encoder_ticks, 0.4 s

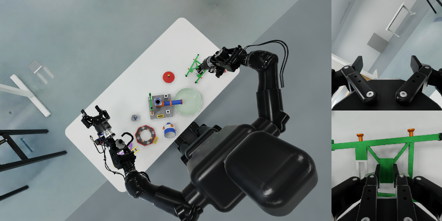R joints 79 -39 -43 64 123 -19 -9, 420 -351 52, 29 15 -94, 21 -97 -9, 23. L joints -46 23 -35 -40 -11 -14 -20, 645 321 264, 99 -11 0, -6 -56 -83, 88. Camera 274 85 1173, 8 -6 -99, -69 -73 -1
2944,1609,1559,2781,3447,1828,1949,23,1524,2311,1645,1593,1918,1889,1826,88

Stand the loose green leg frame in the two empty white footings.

2967,1479,1662,2995,3512,1955,1949,0,1524,2311,1645,1593,1918,1889,1826,88
